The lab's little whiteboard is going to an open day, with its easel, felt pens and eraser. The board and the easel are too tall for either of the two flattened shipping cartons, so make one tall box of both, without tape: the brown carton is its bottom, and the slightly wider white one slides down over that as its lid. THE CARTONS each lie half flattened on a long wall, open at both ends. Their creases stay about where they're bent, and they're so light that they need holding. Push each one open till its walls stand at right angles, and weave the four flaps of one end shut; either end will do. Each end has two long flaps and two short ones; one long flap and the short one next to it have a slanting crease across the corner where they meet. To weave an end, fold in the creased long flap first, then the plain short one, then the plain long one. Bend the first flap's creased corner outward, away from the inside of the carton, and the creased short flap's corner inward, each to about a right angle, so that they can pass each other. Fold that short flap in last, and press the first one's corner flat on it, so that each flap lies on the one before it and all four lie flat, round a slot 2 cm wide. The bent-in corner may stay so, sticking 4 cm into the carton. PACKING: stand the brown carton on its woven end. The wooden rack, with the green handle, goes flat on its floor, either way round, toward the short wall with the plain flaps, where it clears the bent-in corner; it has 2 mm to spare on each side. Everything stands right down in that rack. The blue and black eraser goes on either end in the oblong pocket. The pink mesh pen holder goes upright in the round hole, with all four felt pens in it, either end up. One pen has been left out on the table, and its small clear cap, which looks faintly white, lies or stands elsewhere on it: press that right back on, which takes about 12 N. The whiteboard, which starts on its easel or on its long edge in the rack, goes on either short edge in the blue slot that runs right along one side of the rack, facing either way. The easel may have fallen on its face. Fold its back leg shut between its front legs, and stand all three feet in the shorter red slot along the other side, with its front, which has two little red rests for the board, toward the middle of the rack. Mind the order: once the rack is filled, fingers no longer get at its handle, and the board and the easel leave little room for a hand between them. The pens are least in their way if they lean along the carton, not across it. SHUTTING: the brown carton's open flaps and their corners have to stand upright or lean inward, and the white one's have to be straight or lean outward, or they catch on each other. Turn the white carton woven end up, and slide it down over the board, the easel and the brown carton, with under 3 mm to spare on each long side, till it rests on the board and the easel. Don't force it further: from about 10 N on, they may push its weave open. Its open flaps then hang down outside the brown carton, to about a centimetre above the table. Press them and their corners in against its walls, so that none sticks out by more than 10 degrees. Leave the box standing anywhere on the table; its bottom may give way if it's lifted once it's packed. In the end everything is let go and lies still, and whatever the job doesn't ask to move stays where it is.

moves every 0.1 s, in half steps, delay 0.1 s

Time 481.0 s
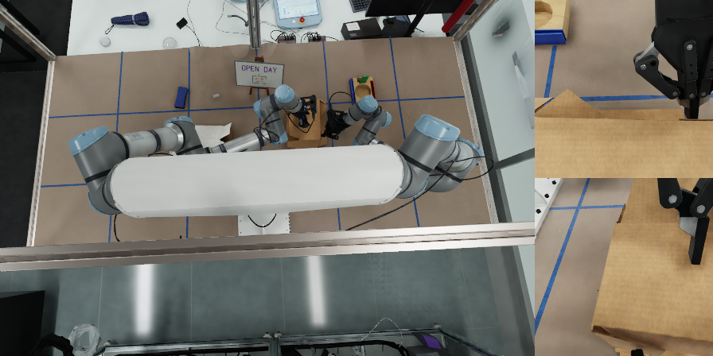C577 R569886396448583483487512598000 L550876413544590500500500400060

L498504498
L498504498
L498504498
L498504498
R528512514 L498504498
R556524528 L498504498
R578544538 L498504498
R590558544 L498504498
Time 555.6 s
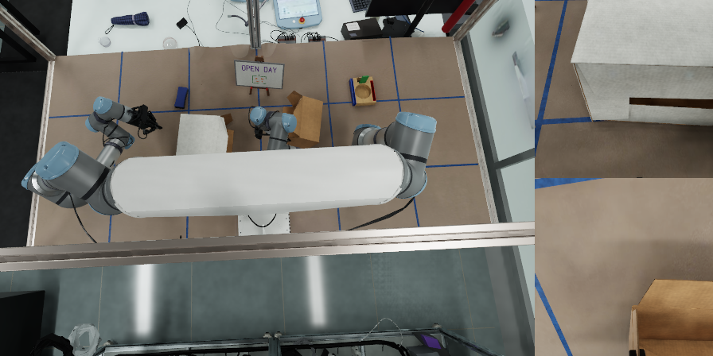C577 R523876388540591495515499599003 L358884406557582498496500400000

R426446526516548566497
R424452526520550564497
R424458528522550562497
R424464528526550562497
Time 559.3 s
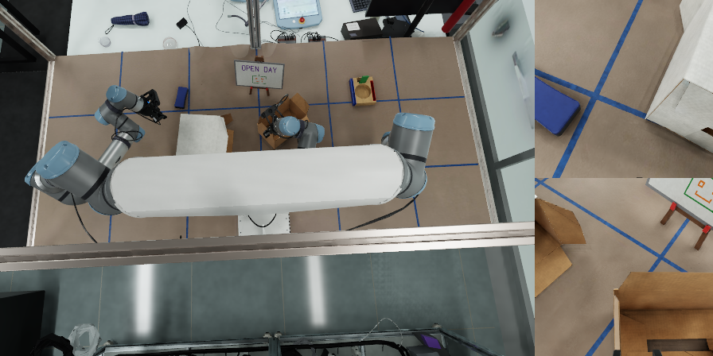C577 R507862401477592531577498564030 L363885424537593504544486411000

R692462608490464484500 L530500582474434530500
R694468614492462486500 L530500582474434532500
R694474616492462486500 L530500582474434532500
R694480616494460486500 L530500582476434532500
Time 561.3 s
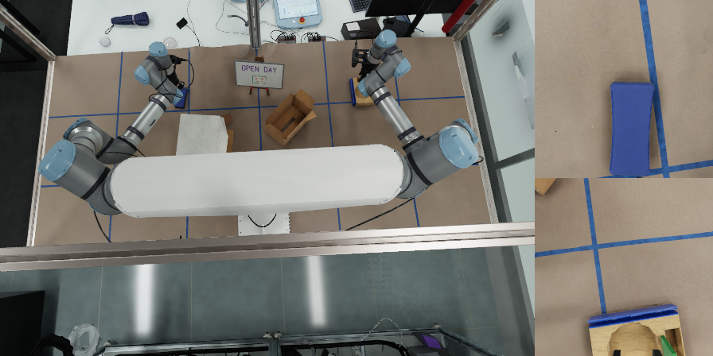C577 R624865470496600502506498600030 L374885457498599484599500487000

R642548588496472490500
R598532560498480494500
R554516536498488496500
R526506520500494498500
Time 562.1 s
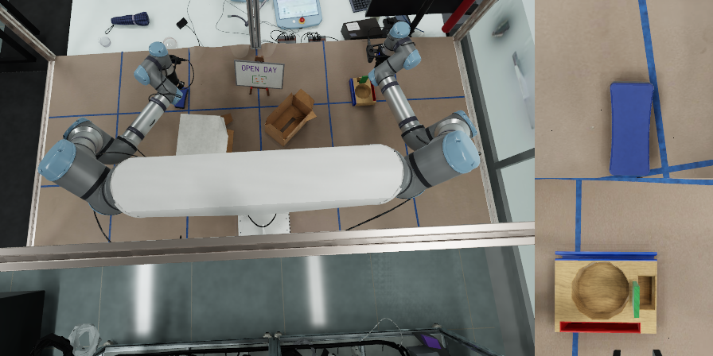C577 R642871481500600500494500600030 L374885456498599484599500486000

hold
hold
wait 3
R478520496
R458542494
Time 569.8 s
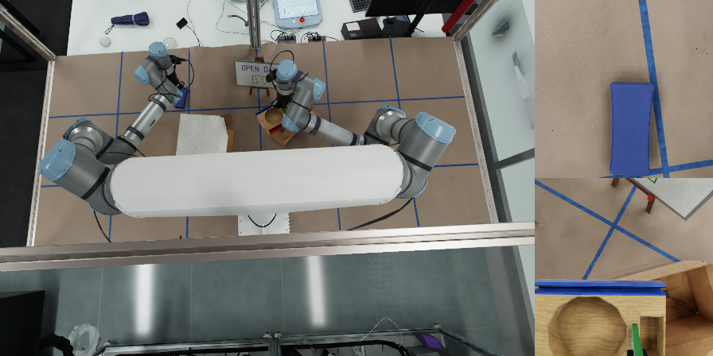C577 R517842416500600500586500552007 L374885456498599484599500486000

hold
hold
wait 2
R528500514502484500493
R554500528502468502493
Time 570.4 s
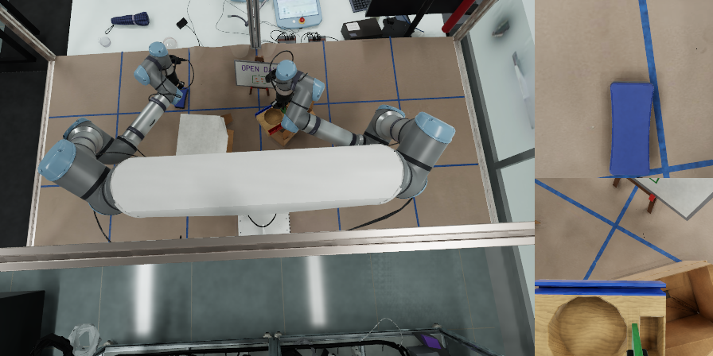C577 R517842415500600499585500552007 L374885456498599484599500486000

R580500542504454502493
R596500550504444502493
R578500540504456502493
R556500528502468500493
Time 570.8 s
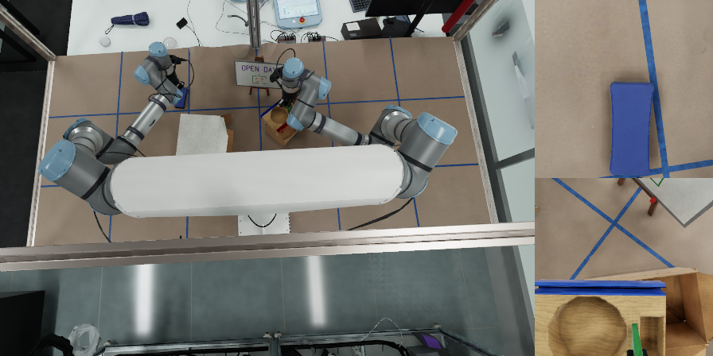C577 R526842420500600501574500568007 L374885456498599484599500486000

R534500516502482500493
R518500510500492500493
R510500506
R506500504
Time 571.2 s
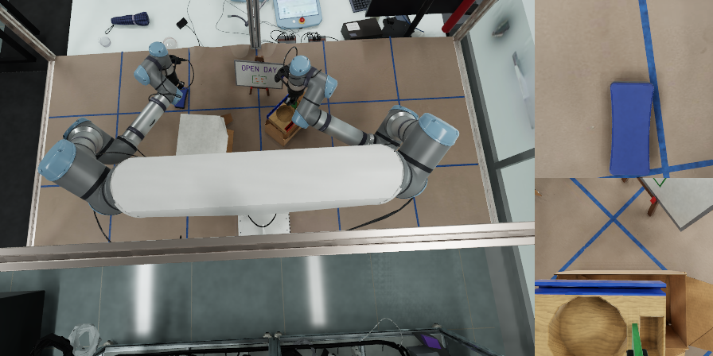C577 R529842422500600501568499573007 L374885456498599484599500486000

R504500502
hold
hold
hold
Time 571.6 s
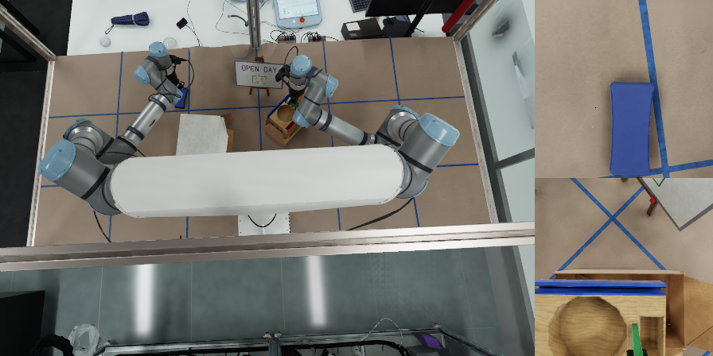C577 R530842422499600501568500573007 L374885456498599484599500486000

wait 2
R498526500
R498550500498498502493
R496572500
R494586500
R494588500
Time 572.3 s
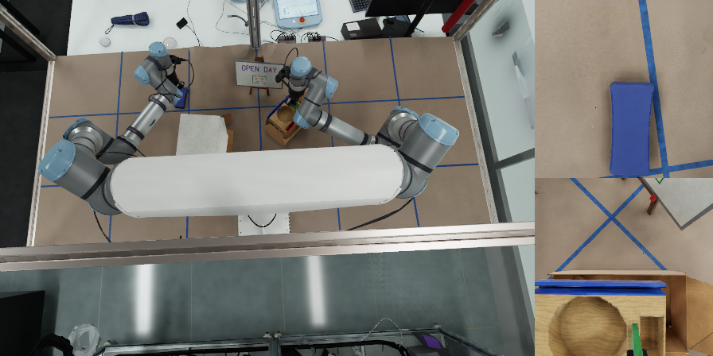C577 R530847423499600501568500573007 L374885456498599484599500486000

R494588502
R494588502
R494586502
R496594500
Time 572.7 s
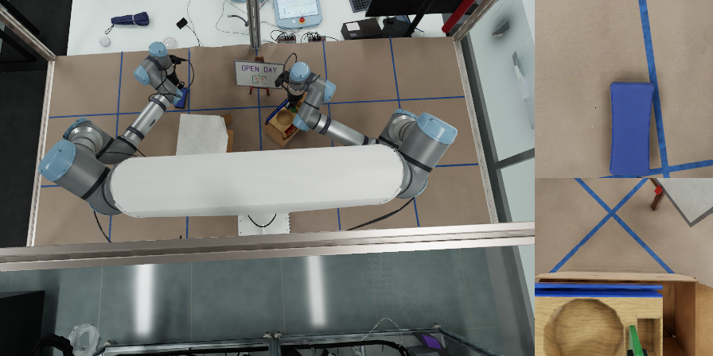C577 R529858423498600500568501573007 L374885456498599484599500486000

R496602500
R498614498
R498622498
R498622496
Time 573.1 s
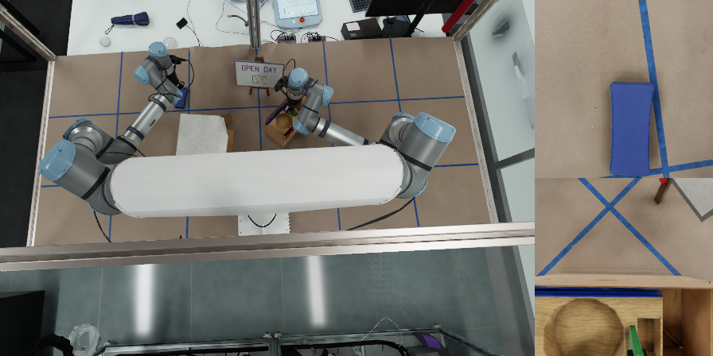C577 R529870424498600500568501573007 L374885456498599484599500486000

R500620496
R500600496
R500582496
R500556496
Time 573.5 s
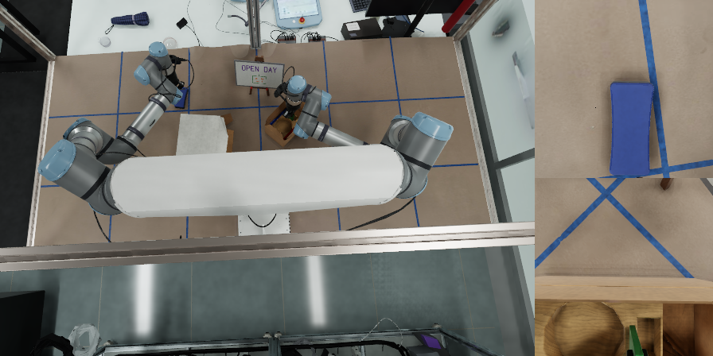C577 R529883423498600500568501573007 L374885456498599484599500486000

R498534496
R498520498
R498510498
R498506498
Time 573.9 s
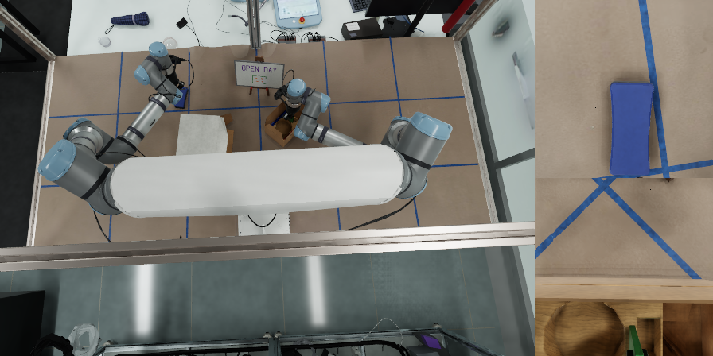C577 R529887423498600500568501573007 L374885456498599484599500486000

R498504498
R498502498
hold
hold
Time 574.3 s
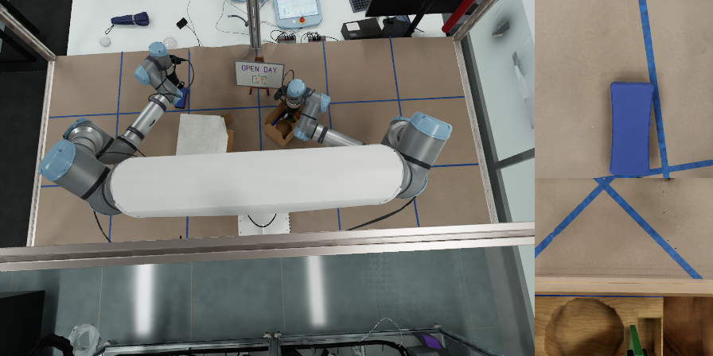C577 R529888423499600500568501574007 L374885456498599484599500486000

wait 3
R500498500500500500517 L500500500500500500540
R500498500500500500517 L500500500500500500540
R500498500500500500517 L500500500500500500540
R500500500500500500517 L500500500500500500540
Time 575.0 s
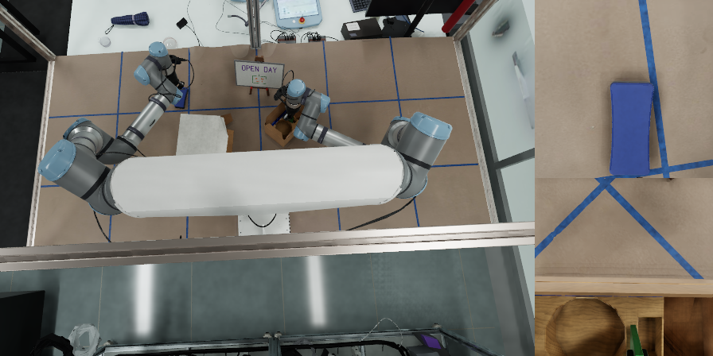C577 R529888423499600500568501574009 L374885456498599484599500486012

R500500500500500500515 L500500500500500500540
L500500500500500500540
L500500500500500500532
L500500500500500500532
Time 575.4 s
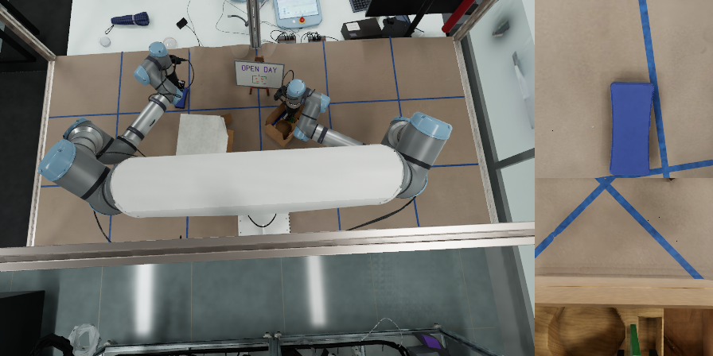C577 R529888423499600500568501574024 L374885456498599484599500486048

L500500500500500500523
L500500500500500500509
hold
hold
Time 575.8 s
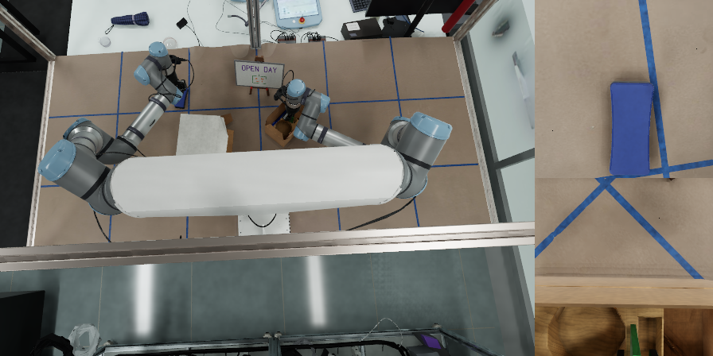C577 R529888423499600500568501574024 L374885456498599484599500486072

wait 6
R500450500
R500400500
R494352500504500502500 L500522518
R488318500506498506500 L502542538
R450310494518492524500 L504562556500502500500
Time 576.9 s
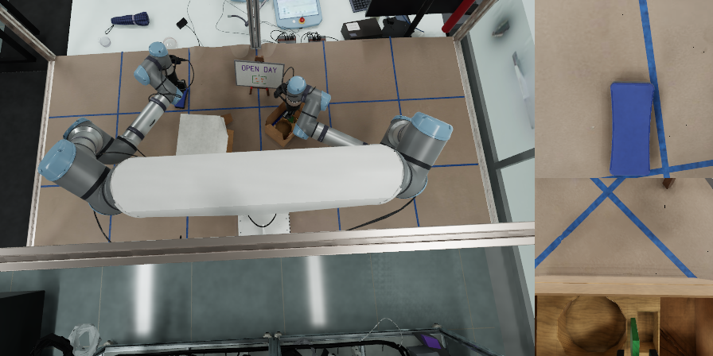C577 R528876423498600501568501574024 L374886457498599484599500487072

R416312488530486542500 L508576568
R380318484542480560500 L506582564
R358324480550476572500 L506584556
R344330476556474578500 L504580536
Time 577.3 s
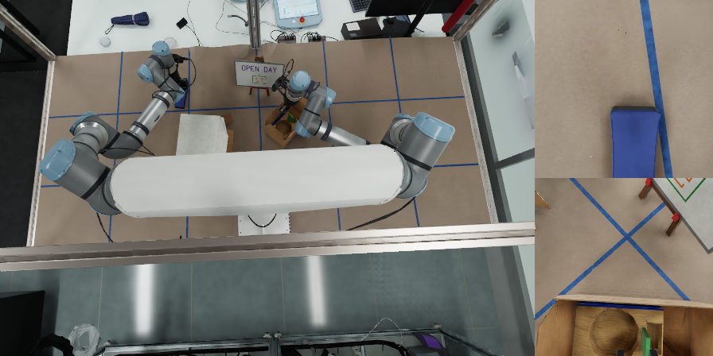C577 R517854422480597513563502578024 L375896465498599484599500486072

R336332472558472582500 L502574520
R332330470558472584500 L502570508
R332330470558472586500 L500566498
R374368476544480566500 L500550498
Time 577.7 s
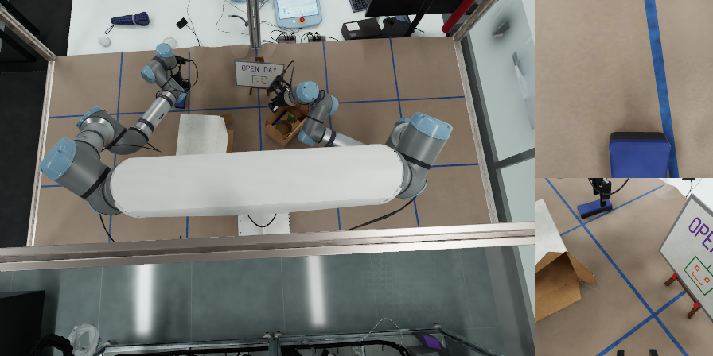C577 R497834420447579531552502586024 L375905467498599484599500486072

R416408482530486546500 L500534498
R454450488516494526500 L502520498
R478476494508496514500 L502510500
R490490496504498506500 L502504500
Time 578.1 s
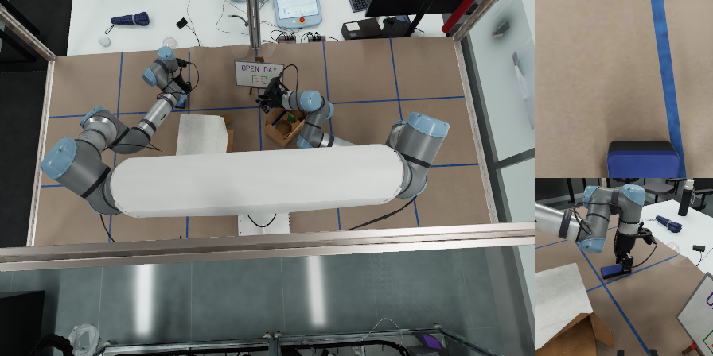C577 R487823417432563536547500588024 L375909467498599484599500486072

R496498498
hold
hold
hold
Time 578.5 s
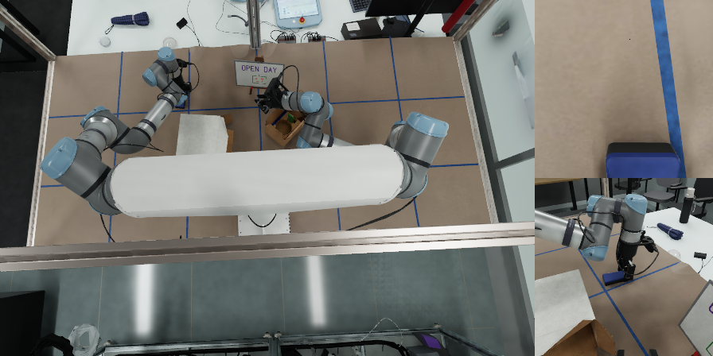C577 R486823417430562536546500589024 L375909467498599484599500486072

hold
hold
hold
hold
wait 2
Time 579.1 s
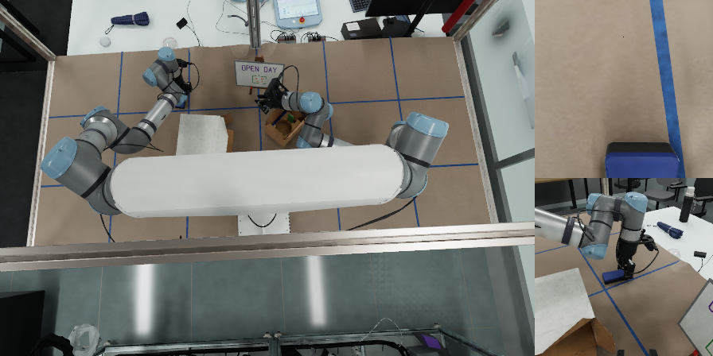C577 R486823417431562536546500589024 L375909467498599484599500486072

hold
hold
R500496500500500500540 L498500500500500500460
R500496500500500500540 L498500500500500500460
R500496500500500500540 L498500500500500500460
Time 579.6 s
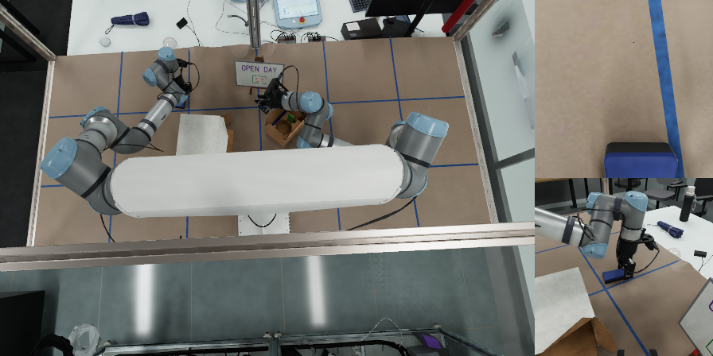C577 R487823417431563536546500589024 L375909467498599484599500486072

R500496502500502500540
R500498500500500500539 L498500500500500500460
R500498500500500500524 L500502500500500500460
R500500500500500500509 L500502500500500500460
